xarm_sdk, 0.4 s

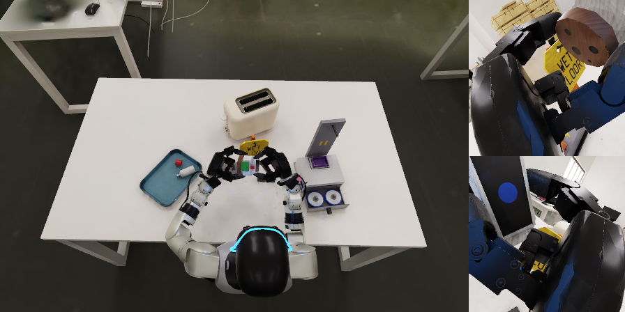R 308 -19 238, -17 97 16, 80 5 60, 46, tips 3 56 133, 1 112 128, -40 45 61. L 330 25 202, -9 -99 6, -83 4 -56, 63, tips -7 -49 133, -8 -122 135, -41 -42 56. Camera -120 48 1046, 50 1 -87, 1 -100 0
right.set_servo_cartesian([308.2, -19.0, 237.5, 75.3, -52.0, -158.2])
right.set_gripper_position(413)
right.move_thumb(2.7, 55.8, 132.9)
right.move_index(0.9, 111.6, 128.4)
right.move_middle(-40.2, 44.5, 60.9)
left.set_servo_cartesian([330.1, 24.9, 201.8, -83.6, -56.0, 169.6])
left.set_gripper_position(570)
left.move_thumb(-6.7, -48.6, 132.5)
left.move_index(-8.0, -121.9, 135.4)
left.move_middle(-40.8, -41.9, 55.7)

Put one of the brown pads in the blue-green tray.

right.set_servo_cartesian([309.3, -20.3, 238.0, 75.0, -52.0, -158.4])
right.set_gripper_position(0)
right.move_thumb(2.9, 56.5, 132.7)
right.move_index(0.7, 112.5, 128.5)
left.set_servo_cartesian([315.9, 70.2, 192.9, -93.3, -60.0, 182.0])
left.set_gripper_position(169)
